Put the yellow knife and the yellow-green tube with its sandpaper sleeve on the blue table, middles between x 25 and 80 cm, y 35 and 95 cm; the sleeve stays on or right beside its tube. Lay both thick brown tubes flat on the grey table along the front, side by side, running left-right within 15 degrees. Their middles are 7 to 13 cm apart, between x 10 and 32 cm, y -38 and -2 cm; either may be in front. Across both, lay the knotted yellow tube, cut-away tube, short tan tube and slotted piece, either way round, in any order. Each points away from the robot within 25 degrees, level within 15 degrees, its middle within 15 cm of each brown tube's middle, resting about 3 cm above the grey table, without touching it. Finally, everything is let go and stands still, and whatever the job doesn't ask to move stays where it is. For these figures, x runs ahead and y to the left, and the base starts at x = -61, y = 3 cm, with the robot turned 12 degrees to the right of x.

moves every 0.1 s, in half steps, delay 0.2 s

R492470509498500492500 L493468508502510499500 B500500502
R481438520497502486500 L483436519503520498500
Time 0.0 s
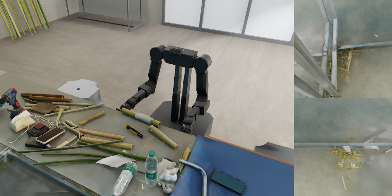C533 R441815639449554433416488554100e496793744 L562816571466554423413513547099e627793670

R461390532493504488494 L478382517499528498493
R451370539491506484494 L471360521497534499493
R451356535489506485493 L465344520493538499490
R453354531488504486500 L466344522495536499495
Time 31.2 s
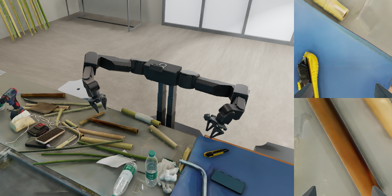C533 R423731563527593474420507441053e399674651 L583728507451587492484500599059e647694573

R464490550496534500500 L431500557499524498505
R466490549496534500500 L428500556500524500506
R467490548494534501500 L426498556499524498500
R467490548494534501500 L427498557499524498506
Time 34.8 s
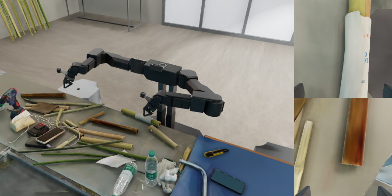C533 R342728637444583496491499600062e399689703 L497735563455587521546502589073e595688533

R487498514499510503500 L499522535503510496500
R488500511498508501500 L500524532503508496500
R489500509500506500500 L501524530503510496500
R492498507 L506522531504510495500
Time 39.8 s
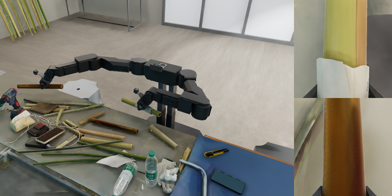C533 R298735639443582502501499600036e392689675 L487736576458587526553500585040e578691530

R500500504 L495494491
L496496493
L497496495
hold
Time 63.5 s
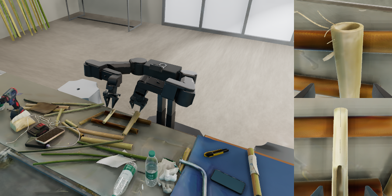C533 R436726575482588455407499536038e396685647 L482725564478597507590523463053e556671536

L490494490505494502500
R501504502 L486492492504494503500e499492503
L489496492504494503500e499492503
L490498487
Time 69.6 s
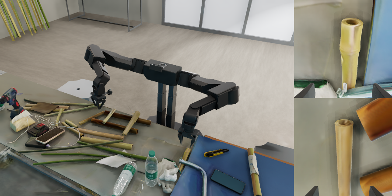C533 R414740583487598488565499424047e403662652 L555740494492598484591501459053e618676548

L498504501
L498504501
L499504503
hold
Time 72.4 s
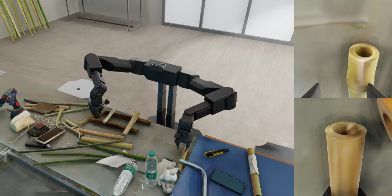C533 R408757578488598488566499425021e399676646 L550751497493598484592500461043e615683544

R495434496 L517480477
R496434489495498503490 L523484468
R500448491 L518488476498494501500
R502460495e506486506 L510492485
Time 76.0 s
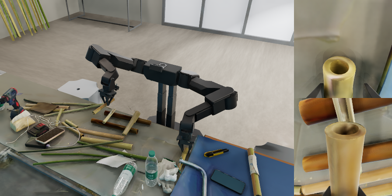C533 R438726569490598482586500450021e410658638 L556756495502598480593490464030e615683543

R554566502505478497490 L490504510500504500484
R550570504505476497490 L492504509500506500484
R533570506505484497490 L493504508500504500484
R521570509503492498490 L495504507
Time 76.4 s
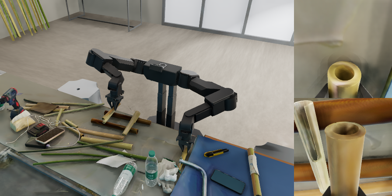C533 R446736567492598482592500460021e411663631 L556756495502598479593490464024e615685543

R513560511 L497504520
R511548512e496526484 L502502529
R509524508e501508493 L510502542
R507514512506498499490 L517502550
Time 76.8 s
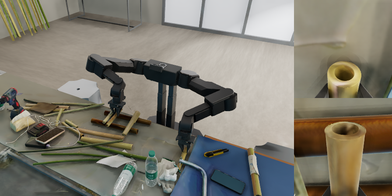C533 R448746567493598481593500463021e410669627 L555756497502598479592490463024e616685544

R505508509504498500519 L520502560
R505508509502498499519 L520504564
R504506507502498499516 L521504566
R503506510 L521504566
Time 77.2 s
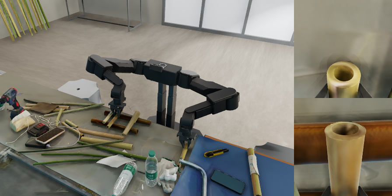C533 R448747567493598482593500463037e410670626 L558756506501598479593491463024e621686547

R502506508 L521504566
R502506508 L523504565
R502488508 L523498565
R502468508 L521492566
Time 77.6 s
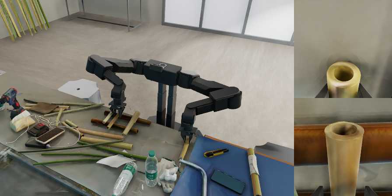C533 R449747568494598483593500464038e410669626 L562756517502598479592490463024e626686551

R497428506 L509454548
R492400507 L499418531
R478420506496512500500 L481408511493502504490
R466456505497522499500 L470422512495502503490
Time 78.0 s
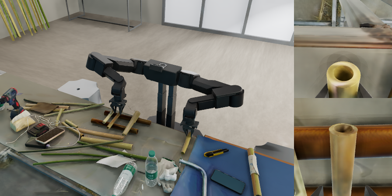C533 R449734570494599484593500464038e411663630 L564747527503598482592490463024e630684554

R464484506501526497500 L460428515
R476486498499518498500 L467448507497506502490
R467480498498522497500e497490523 L485476502e490466506
R448478506500534496500e493490532 L498494504e496472509
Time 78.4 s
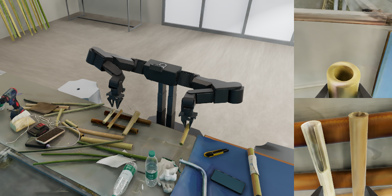C533 R444731573493599488588501453038e411658636 L559737529502598481592491462024e628678555

R426470507496542498500 L502490499
R429474508498544497500 L497494499
R431478509498542497500
R434474505498540497500e499484531
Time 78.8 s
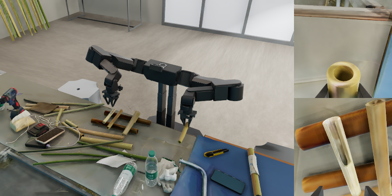C533 R435729576492599491575501434038e410657640 L560736530502598481592491463024e628676556

R433472508497542495500e503478533
R423468507498544501500
R431476509499540498500 Le498486504
R442484507498534497500 Le498486504
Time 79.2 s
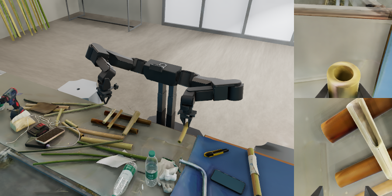C533 R424724579491599495556500417038e409656645 L559736530502598481592491462024e627675556

R453484506498528497500e507484517
R470488501498518497500e513476511
R465482499498516504500
R475486496498514501500
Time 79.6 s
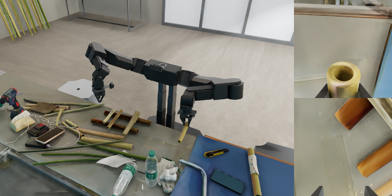C533 R416723582493600498540501408038e409655648 L559735530502598480592491462024e627674556

R477492499500514500500
R477492499497514499500e511486503
R478492498497512499500e512482505
R469484499498512504500
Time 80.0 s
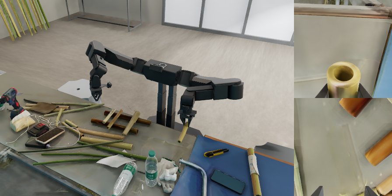C533 R414723583495600498534500406038e410653649 L559736530502598480592490462024e627674556

R477486497498512501500
R483490498498510501500
R485492494498506501500
R493494495e506492499
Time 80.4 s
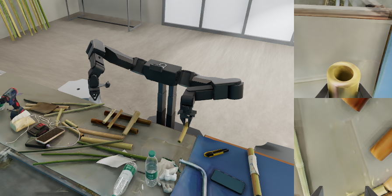C533 R410721583493600499528501404038e411651650 L559736530502598481592491462024e627674556

R493494495
R492490493
R496492493
R497494495
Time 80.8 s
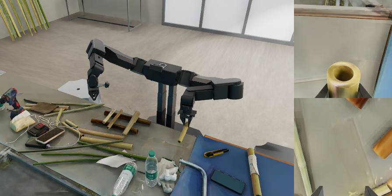C533 R409721583494600499527501404038e411651649 L559736530502598481592491462024e627673556

R500496496
R501496497
hold
hold
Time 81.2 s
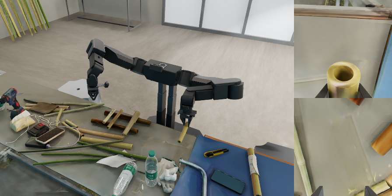C533 R409721583493600499526500404038e412651649 L559735530502598481592491462024e627673556

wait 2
L483488507
L465474515
L440460520498504504490
L432462527498504505490
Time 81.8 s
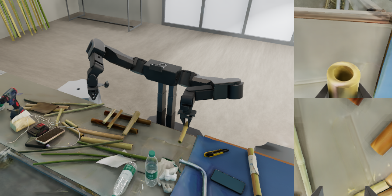C533 R409720583493600498526500404038e412651649 L556733532502598482593491464024e623671555

L456480516497504504490e461468488
L456494520e455470486
L450486521
L429488529499506503490
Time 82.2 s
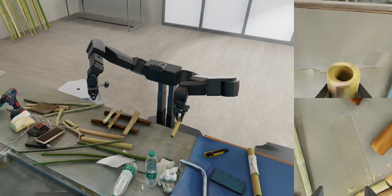C533 R409720583493600498526500404038e412651649 L548729535500598482593493465024e614666551

L427500530502508503490
L433504531502504503490e428508462
L429500529e423486474
L425496522500504504490
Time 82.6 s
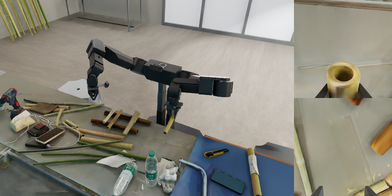C533 R409720583493600498526500404038e412651649 L536728541499598482593494463024e602663546

L424488511499498507490
L419484507499492510490
L417482503496494509490
L415480504499494510490
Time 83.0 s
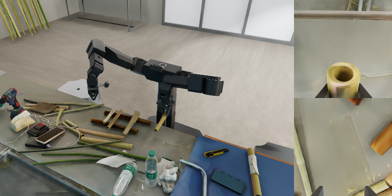C533 R409720583493600498526500404038e412651649 L523730550499599483591494459024e586658543

L419486511503494510490e431460516
L418490509500494509490e427446530
L430488507497492502490
L423490507498494505490
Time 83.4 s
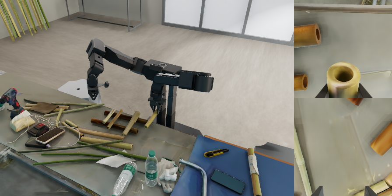C533 R409720583493600498526500404038e412651649 L509729555495599484591498459024e572652546

L424494511500494504490
L425492510498492505490e428456547
L422490512499494507490e428454552
L428486506497494504490
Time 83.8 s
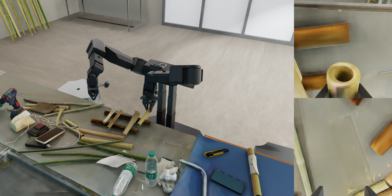C533 R409720583493600498526500404038e412651649 L498729560493599486591501459024e560646551

L424492511501494506490
L420494513501494506490
L420494513501494506490
L419498511499494507490e434496533
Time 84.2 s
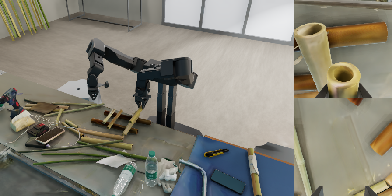C533 R409720583493600498526500404038e412651649 L485728566492599485591501459024e546640560

L420502513501494506490e435500532
L430516510498496505490
L430528510500494509490
L446546505503494505490
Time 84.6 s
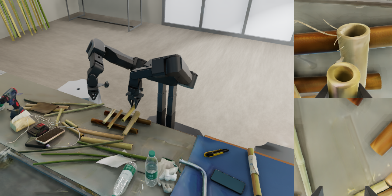C533 R409720583493600498526500404038e412651649 L474730570490598485591503459024e536641564

L452560504504496503490
L467560498e461558467
L476558495502494503490e473560460
L480546502507496505490
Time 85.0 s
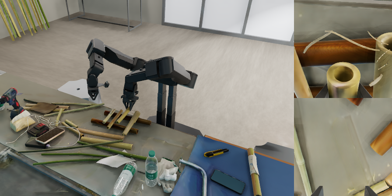C533 R409720583493600498526500404038e412651649 L467740572489598483591503460024e527646564

L482530496505496504490
L486514492500496504514
L488508491501496502514e498520485
L491504492501498502512e499516487
